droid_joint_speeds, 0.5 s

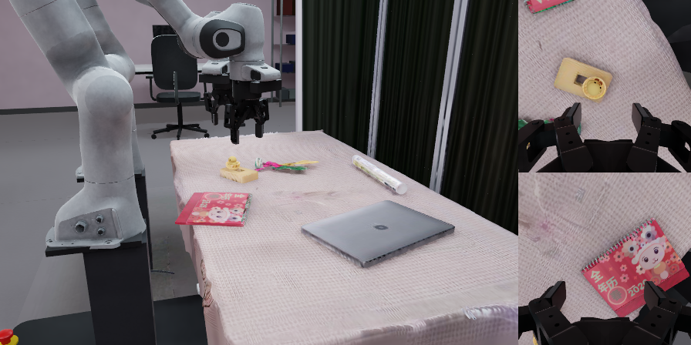R joints 15 -25 -1 -160 -1 135 25, 349 -167 194, 0 0 -100, -83 -56 0, 85. L joints -12 -23 -11 -159 -6 136 63, 336 110 185, -1 1 -100, -80 60 1, 56. Camera 97 -1265 470, 24 92 -31, 97 -25 0

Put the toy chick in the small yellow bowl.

[0.00, 0.00, 0.00, 0.00, 0.00, 0.00, 0.00, 0.00, 0.00, 0.00, 0.00, 0.00, 0.00, 0.00, 0.00, 0.34]
